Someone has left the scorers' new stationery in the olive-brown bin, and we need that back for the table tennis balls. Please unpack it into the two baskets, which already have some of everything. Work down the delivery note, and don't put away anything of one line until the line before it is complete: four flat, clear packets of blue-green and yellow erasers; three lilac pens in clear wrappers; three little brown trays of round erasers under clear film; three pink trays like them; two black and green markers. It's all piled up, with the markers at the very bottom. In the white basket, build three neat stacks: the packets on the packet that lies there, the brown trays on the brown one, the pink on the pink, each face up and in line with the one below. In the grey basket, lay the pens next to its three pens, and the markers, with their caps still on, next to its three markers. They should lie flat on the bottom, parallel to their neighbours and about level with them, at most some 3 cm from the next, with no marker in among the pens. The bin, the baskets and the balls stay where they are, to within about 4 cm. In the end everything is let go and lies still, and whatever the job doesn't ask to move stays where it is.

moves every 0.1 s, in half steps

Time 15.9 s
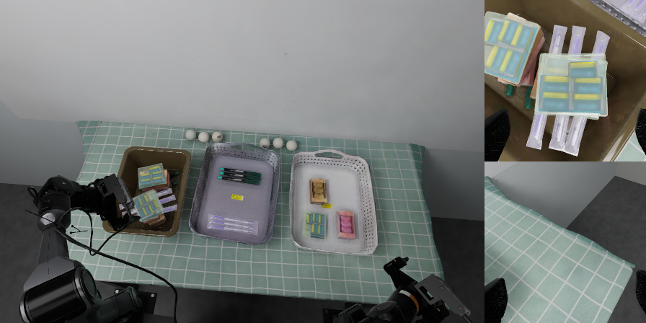C561 R614702282568557546556500417100 L423707331541587529556501417099

hold
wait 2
L517520513
L536538526496500500500
L540558530
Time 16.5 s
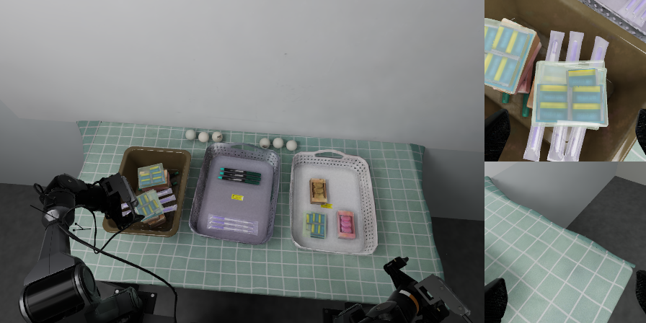C561 R614702282568557546556500417100 L427710333542587527555499416099

L534568528
L523562519
L517554515
L510534507
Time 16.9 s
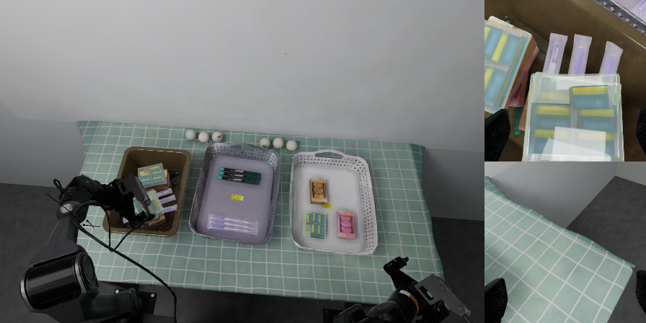C561 R614702282568557546556500417100 L430719336542587527556499417099

L504518504
L502508502
L502508500
L502508500
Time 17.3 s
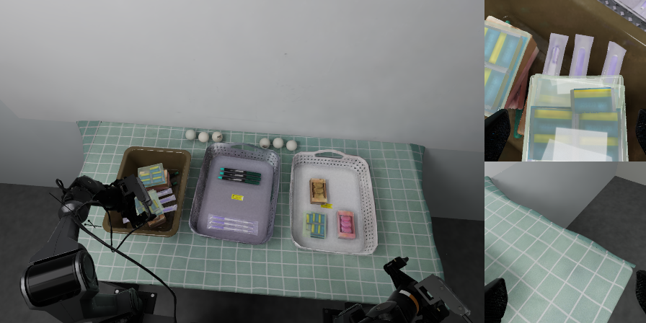C561 R614702282568557546556500417100 L431720336541587527556499417099

L500506500
L500506498
L500504498
hold
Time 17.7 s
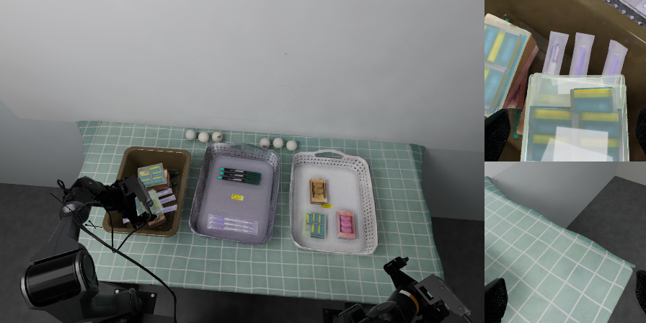C561 R614702282568557546556500417100 L431721336541587528557500418099

hold
hold
L500500500498500500464
L500500500500500500464
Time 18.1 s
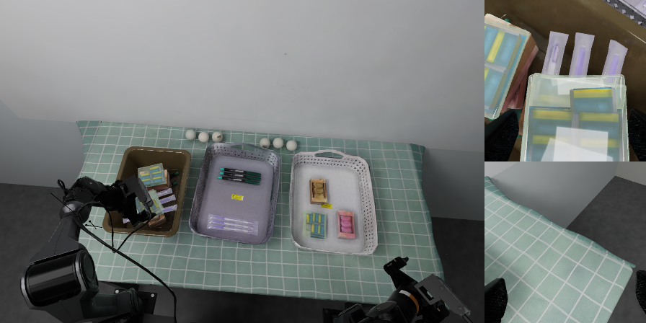C561 R614702282568557546556500417100 L431721336541587527557500418081

L500500500500500500478
L500500500500500500488
L500500500500500500488
L500500500500500500488
L522482499500506500490
L542466497500510500490
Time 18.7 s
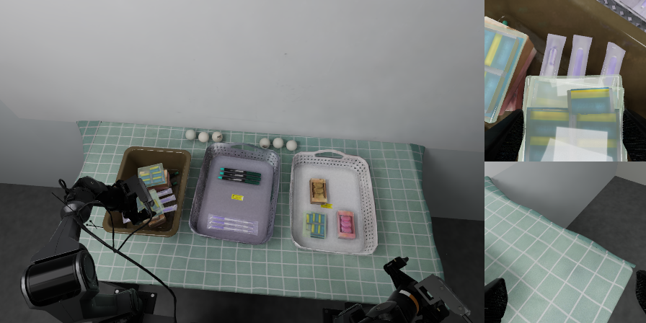C561 R614702282568557546556500417100 L433720336541587527555499417075

L592458492498526500490
L630456488500542500490
L659464484500550500490
L667470484500550500490
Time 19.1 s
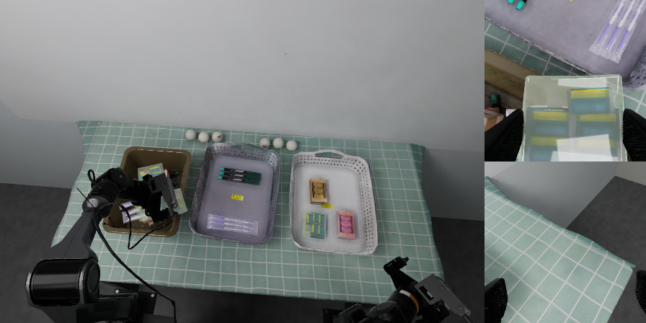C561 R614702282568557546556500417100 L455715335546587517535500406075

L669476486498544502490
L670484488498540502490
L670488490498534502490
L670492492500528500490
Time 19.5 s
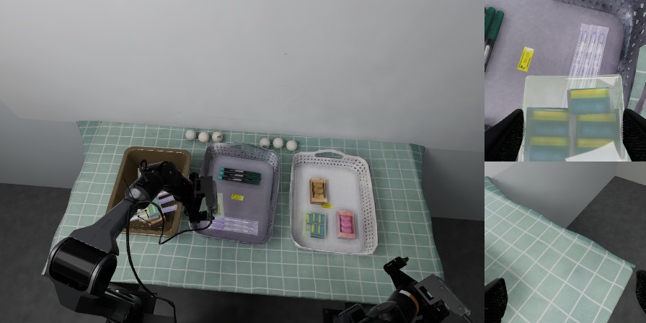C561 R614702282568557546556500417100 L484713332548588503511498401075

L670494496502522500490
L670496496504518500490
L670498500504514500490
L670500500504512498490
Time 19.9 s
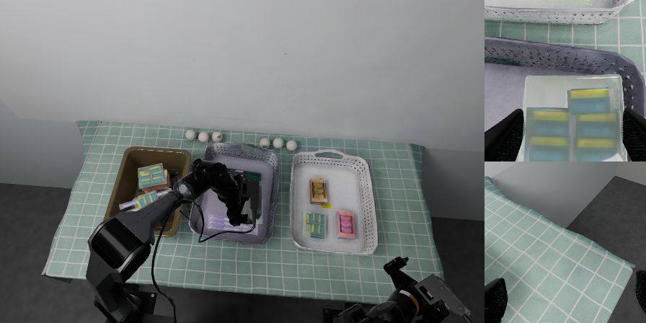C561 R614702282568557546556500417100 L513715330548588497498497400075

L672504499504508498490
L670508496502506498490
L668520494502506500490
L662528492500506500490
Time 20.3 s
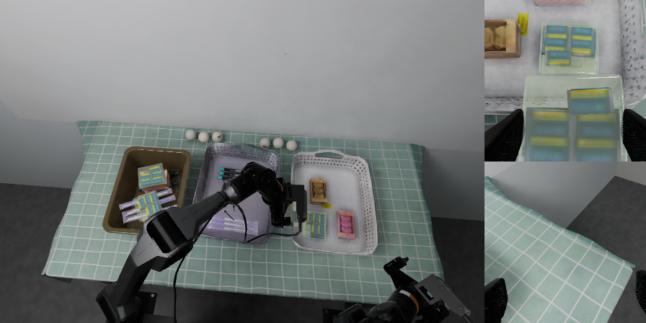C561 R614702282568557546556500417100 L543719330549587496493499400075

L638542494
L614552495500502500490
L572556498
L540554500
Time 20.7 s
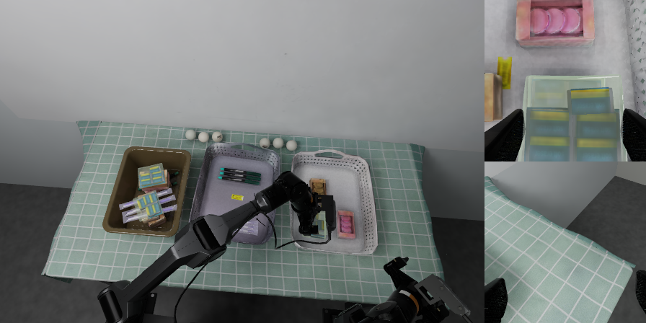C561 R614702282568557546556500417100 L561731327548588493490497401075

L518542505
L511528509
L509506511506498496490
L505498512506500496490
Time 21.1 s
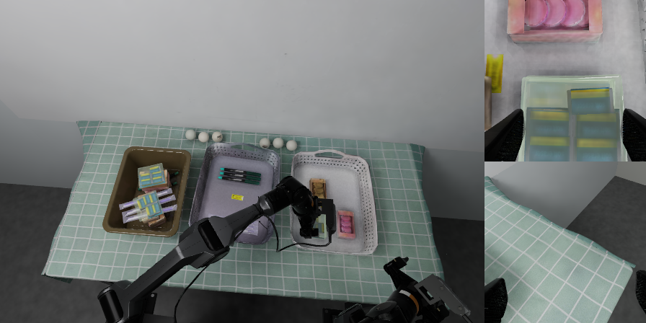C561 R614702282568557546556500417100 L563737327548588493491498400075

L500496508
L500496506
L500496504
L500496504
L500496504
L500496504
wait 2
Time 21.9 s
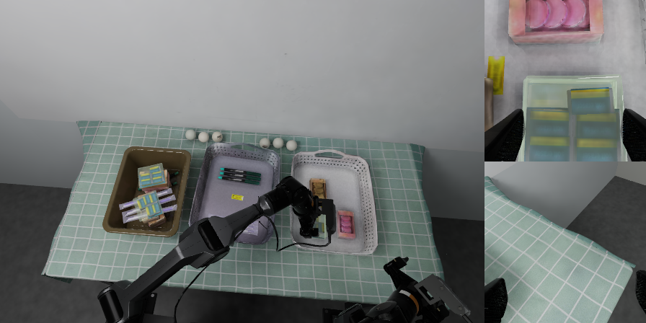C561 R614702282568557546556500417100 L563737328548587494490499401075

L500498502500498500516
L500498502500498500516
L500498502500498500511
hold
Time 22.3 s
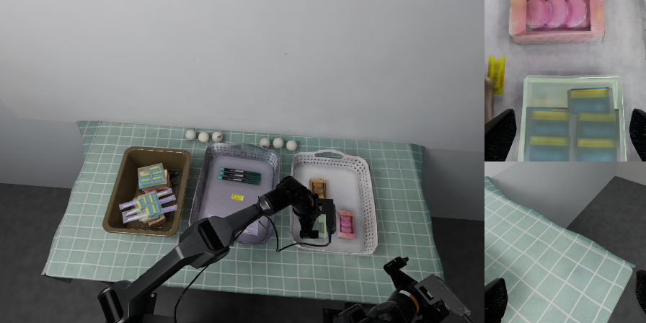C561 R614702282568557546556500417100 L563737328548587494491498400089

hold
hold
L490470499
L480442499
L432424502502500500510
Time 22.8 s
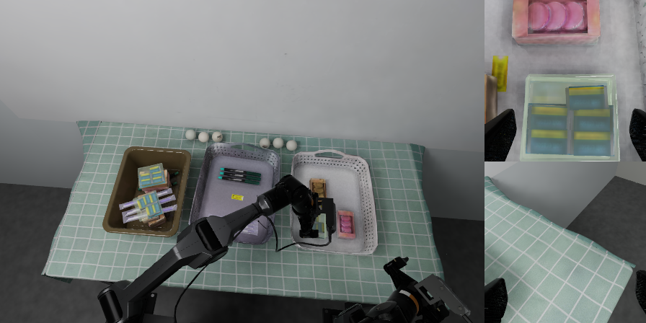C561 R614702282568557546556500417100 L561732327548588494491499400092

L386418503500500502510
L346436507502502502505
L336448510
L332462508
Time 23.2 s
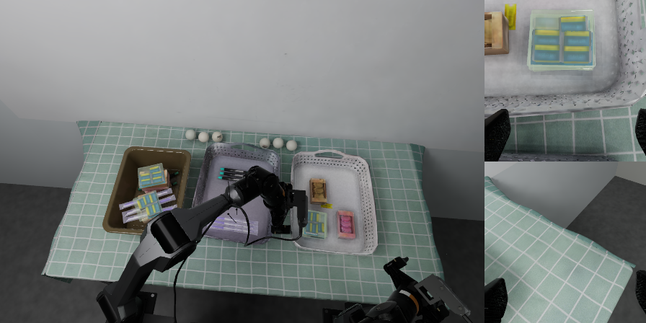C561 R614702282568557546556500417100 L536721328546589495491499400099

L332468504
L334474502502500496500
L332476502
L332480502502496498500
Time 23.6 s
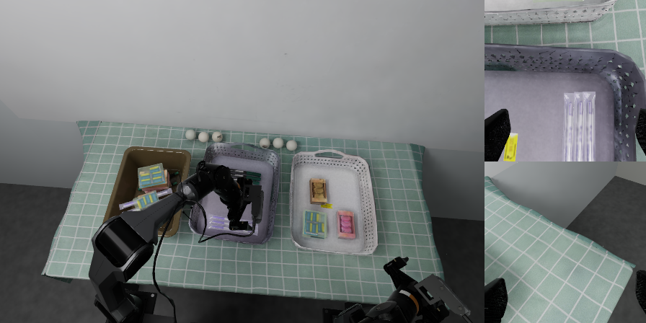C561 R614702282568557546556500417100 L507716329547588497492500400099

L332482500502494498500
L330484498500490496500
L329486494498488496500
L329488492498482496500
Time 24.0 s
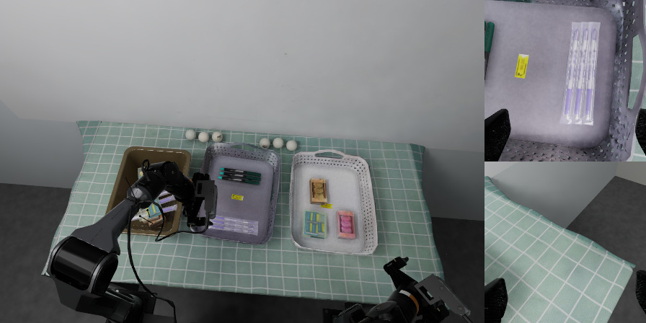C561 R614702282568557546556500417100 L477713331547588504501504400099

L331488490498478496500
L333490490498470494500
L333490490498464494500
L339492490498458494500
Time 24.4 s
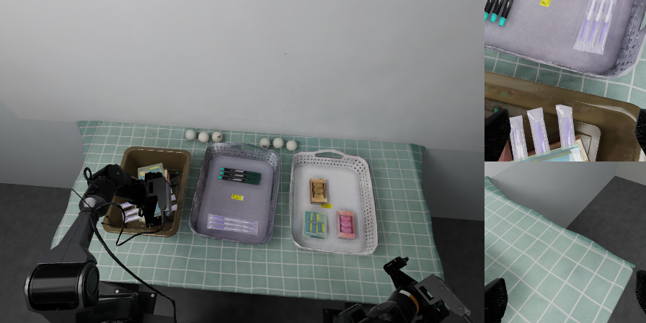C561 R614703282568557546556500417100 L447711332546587515522505403099

L343492490498454494500
L373494488498460494500
L399496488498468494500
L447498487498484494500
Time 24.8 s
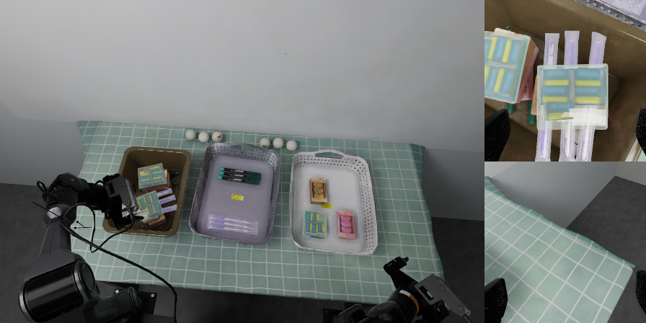C561 R614703282568557546556500417100 L425710333542587527545506411099

L481498489498496494500
L499500490498502494500
L507500492496504494500
L507500492496502494500
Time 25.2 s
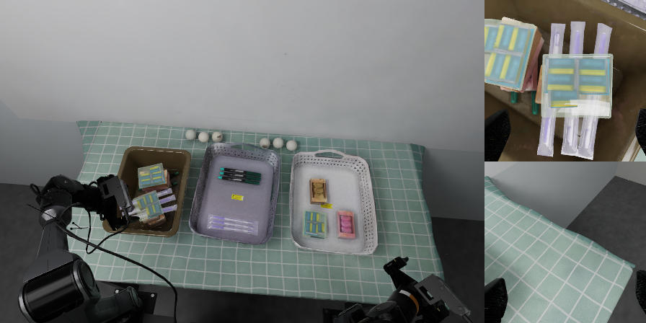C561 R614703282568557546556500417100 L423710332542586528546506412099

L507500492496502494500
L506500496
L504500498
hold
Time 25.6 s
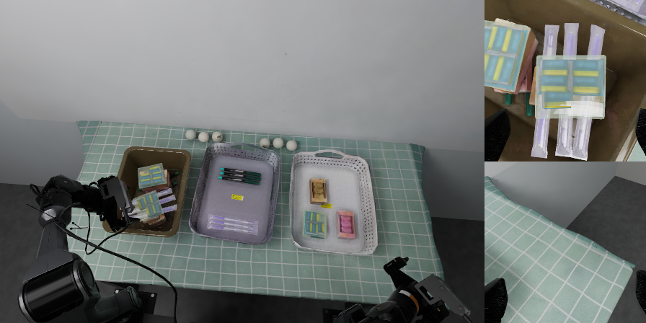C561 R614703282568557546556500417100 L423710331543586526546504411099

hold
hold
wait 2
L519518513496500500500
L538536526492500500500
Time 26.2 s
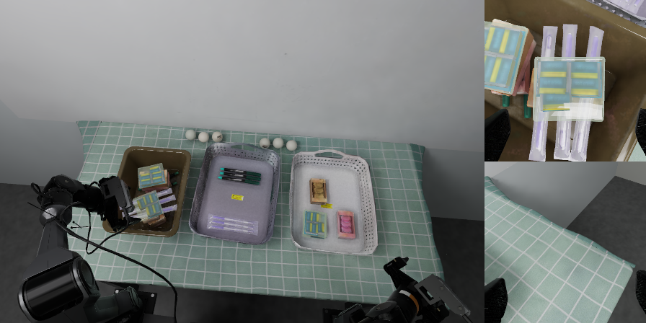C561 R614703282568557546556500417100 L425712332544586524545502411099

L542554529492500500500
L536562528494496502500
L525558518
L517552513
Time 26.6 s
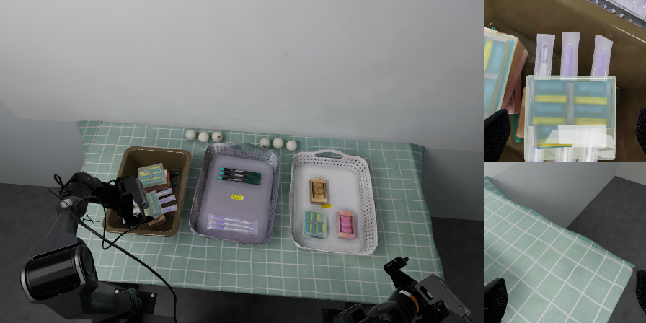C561 R614703282568557546556500417100 L431720335544587521545498411099

L508532507
L504518506
L502508502
L502506502
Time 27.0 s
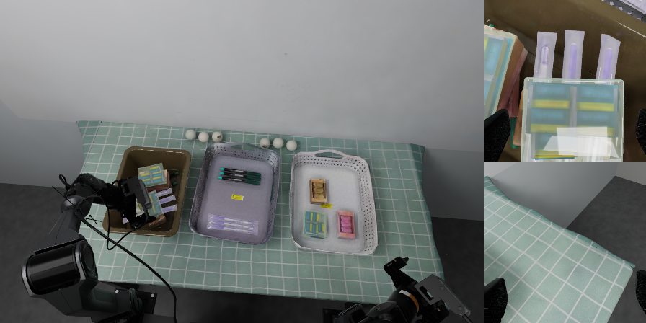C561 R614703282568557546556500417100 L431723336544587521547498412099

L502506500
L502506500
L502504500
hold
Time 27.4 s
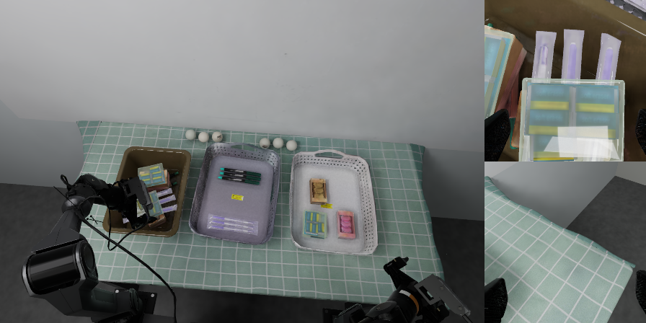C561 R614703282568557546556500417100 L432724336544587522546499411099

hold
hold
hold
L500500500502500500464
